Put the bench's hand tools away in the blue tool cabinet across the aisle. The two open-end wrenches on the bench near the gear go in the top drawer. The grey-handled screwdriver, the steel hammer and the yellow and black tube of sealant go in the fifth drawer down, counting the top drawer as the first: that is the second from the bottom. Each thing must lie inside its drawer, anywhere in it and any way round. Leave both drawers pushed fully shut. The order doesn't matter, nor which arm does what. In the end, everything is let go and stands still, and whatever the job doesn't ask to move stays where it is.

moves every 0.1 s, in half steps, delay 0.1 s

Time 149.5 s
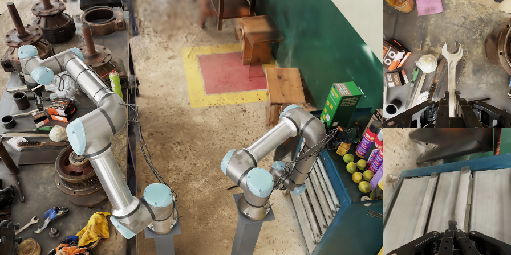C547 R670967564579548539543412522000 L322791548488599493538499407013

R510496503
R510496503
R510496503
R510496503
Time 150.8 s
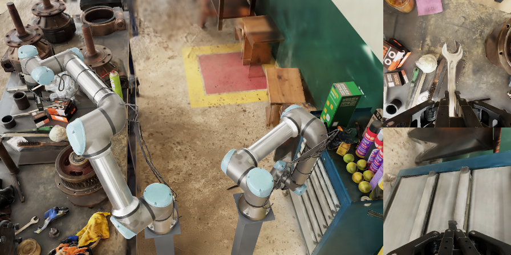C547 R672967565579548539542412522000 L322791548488599493538499407013

R508498503
R508498503
R510496501
R510496501
R500500500
hold
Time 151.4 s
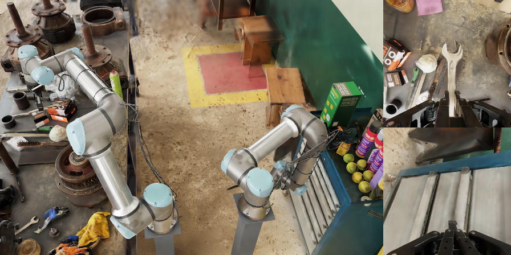C547 R672967565578548540543412522000 L322791548488599493538499407013

R498500500
hold
hold
hold
R484488498
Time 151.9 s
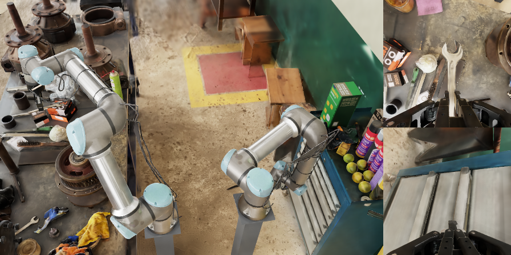C547 R672966565579547539542412522000 L322791548488599493538499407013

R468476498
R438454496
R416434495
R414434495
R420438494
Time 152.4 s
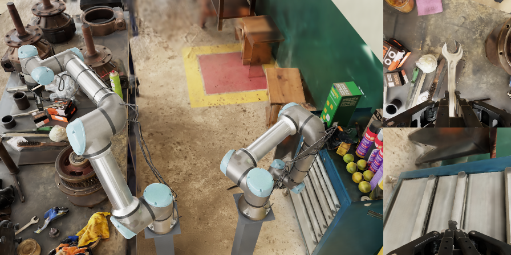C547 R665961564579547539542412522000 L322791548488599493538499407013

R442456495
R462470497
R480484498
R490492499
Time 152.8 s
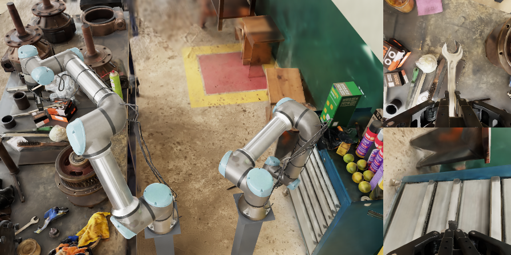C547 R658956564579547539542412522000 L322791548488599493538499407013

R494496499
R496498500
R498498502
hold
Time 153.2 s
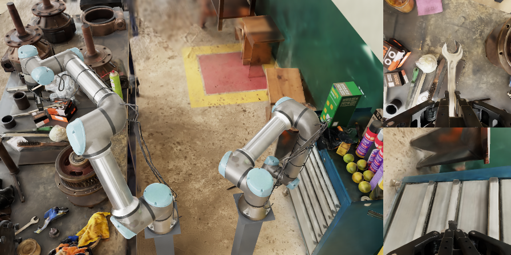C547 R658956564579547539542412522000 L322791548488599493538499407013

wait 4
R510470513504498497500
R529390544516488486500
R549278579530476470500
R545292572528478471500
R546204584536468456500
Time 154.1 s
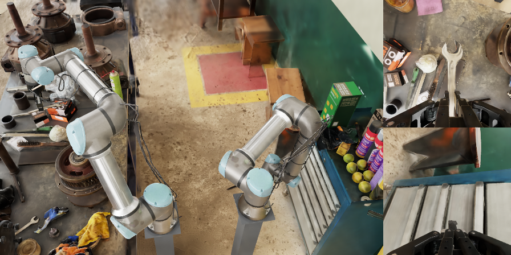C547 R662941570579539547535408517000 L322791548488599493538499407013

R531268560527476465500
R521208557532470454500
R511276538523476463500
R500248532524474457500
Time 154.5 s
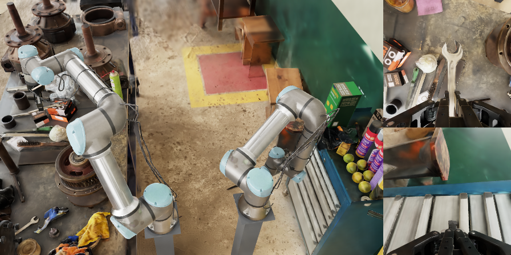C547 R666909578578519560518402508000 L322791548488599493538499407013

R491280521519478460500
R490334513514484469500
R491390507509490479500
R494440501505494489500
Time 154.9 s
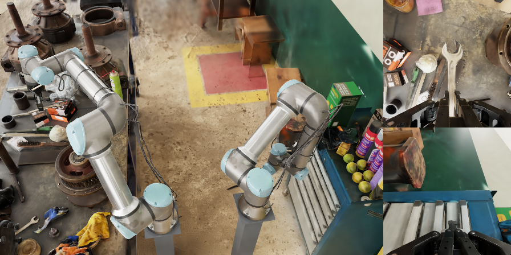C547 R665886581574503567503400501000 L322791548488599493538499407013

R498472500503498494500
R498486500
R500494500
hold
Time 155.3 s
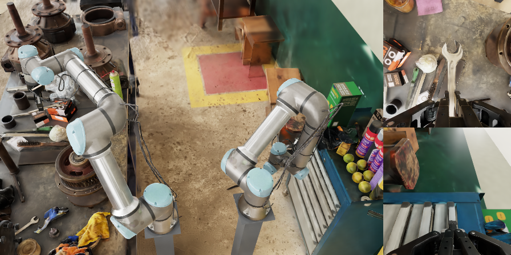C547 R665882581574500568500400500000 L322791548488599493538499407013

hold
hold
hold
hold
R503502504500500500536
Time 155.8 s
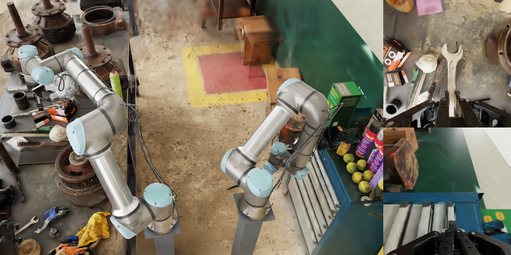C547 R665882581574500568500400500000 L322791548488599493538499407013

R507504509500500500536
R510504513500500500536
R514504516500500500536
R514506518500500500524
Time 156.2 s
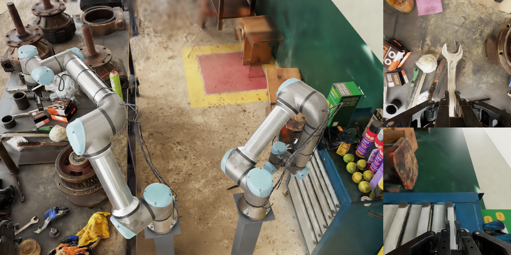C547 R666882582574500567500400500030 L322791548488599493538499407013

R516504518500500500511
R512504514
R512504514
R511504511
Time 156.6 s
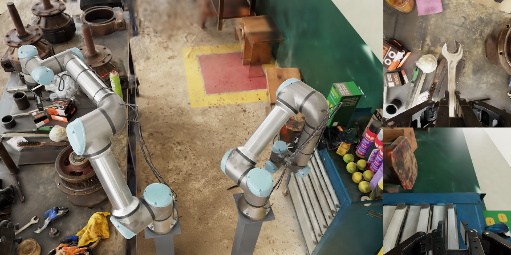C547 R668882584574499567500400499036 L322791548488599493538499407013

R511504511
R509504509
R509504509
R509504507
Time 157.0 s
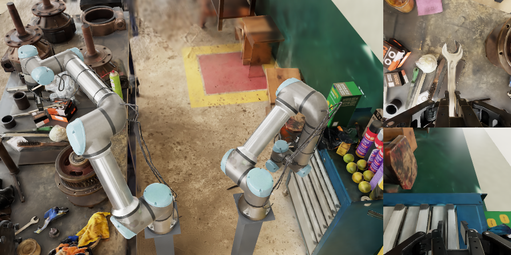C547 R669882585574499567500400499036 L322791548488599493538499407013

R509504507
R507504507
R507504507
R505504505
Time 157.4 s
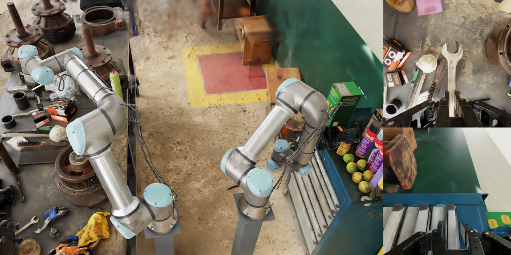C547 R670882586574499567500400499036 L322791548488599493538499407013

R505504505
R503504504
R503504504
R505504505
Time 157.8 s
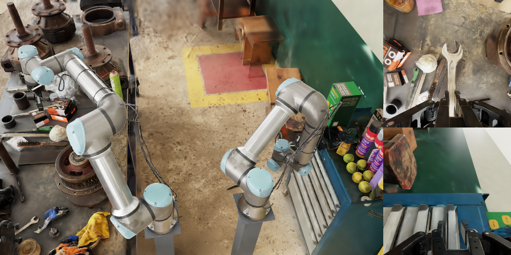C547 R671882587574499567500400499036 L322791548488599493538499407013

R505504505
R505504505
R505504505
R505504505
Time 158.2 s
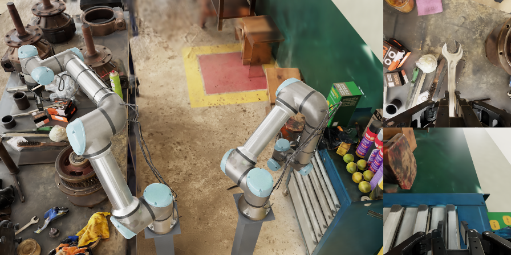C547 R671882587574499567500400499036 L322791548488599493538499407013

R505502505
R505502505
R503502504
R502502502
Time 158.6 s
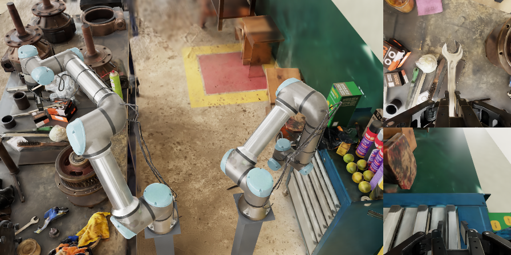C547 R672882588574500567500400500036 L322791548488599493538499407013

hold
hold
hold
R500502500498500502464
R500502500498500502464
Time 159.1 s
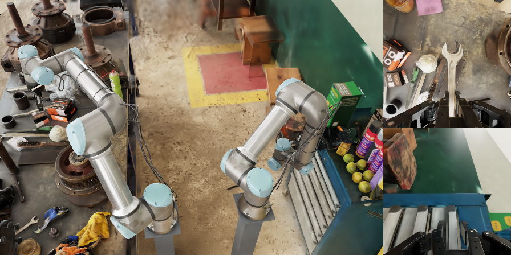C547 R672882588574500567500400500036 L322791548488599493538499407013

R500502500500500500464
hold
R500498502500500500475
R496498498500500500478
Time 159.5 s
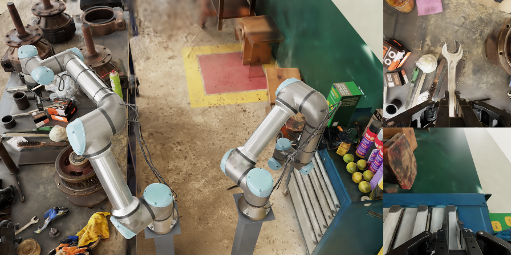C547 R672882588574500567500400500021 L322791548488599493538499407013

R498498498500500500478
R498498498500500500478
R498498498
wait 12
R500500500
hold
hold
hold
hold
hold
hold
R498500500
R496500500
R492500499
R488500499
R482500498
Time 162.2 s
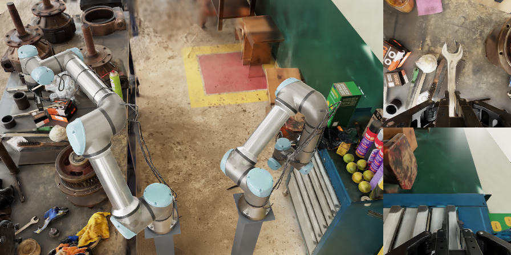C547 R671882588574500567500400500021 L322791548488599493538499407013

R476500497
R472500498
R466500498
R462500497
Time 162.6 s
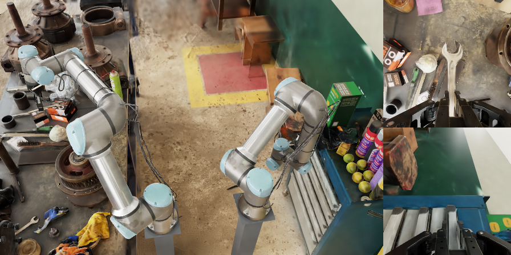C547 R669882588574500567500400500021 L322791548488599493538499407013

R456500496
R452500496
R450500496
R450500496
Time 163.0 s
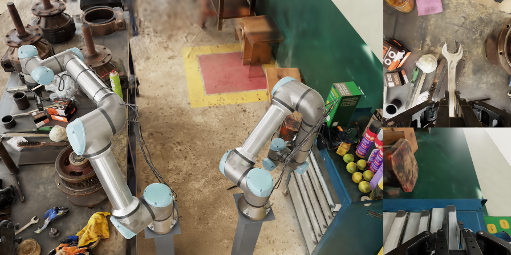C547 R663882587574500567500400500021 L322791548488599493538499407013

R448500495
R448500495
R454500496
R454500496
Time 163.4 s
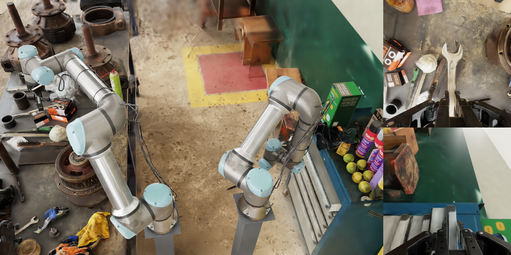C547 R658882587574500567500400500021 L322791548488599493538499407013

R454500496
R452500496
R452500496
R450500496
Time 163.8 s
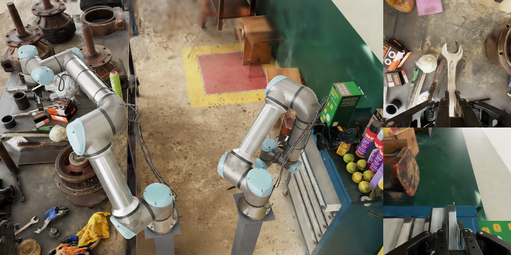C547 R652882586574500567500400500021 L322791548488599493538499407013

R450500496
R448500495
R454500496
R454500496
